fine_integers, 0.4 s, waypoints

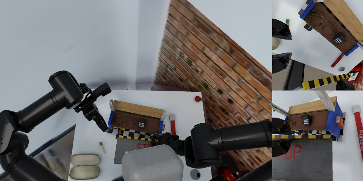R 253 -48 282, 26 41 -87, -96 11 -24, 8. L 311 178 281, -34 -43 -84, -76 -39 51, 31. Camera 75 47 1248, 41 -1 -91, 1 -100 2
25345,-4782,28165,-18132,19264,1643,792,31096,17769,28054,22298,-12665,-1187,3069

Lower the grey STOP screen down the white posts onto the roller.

25263,-2951,28201,-18553,18646,1719,0,30242,12273,29762,21462,-9965,-3745,3186
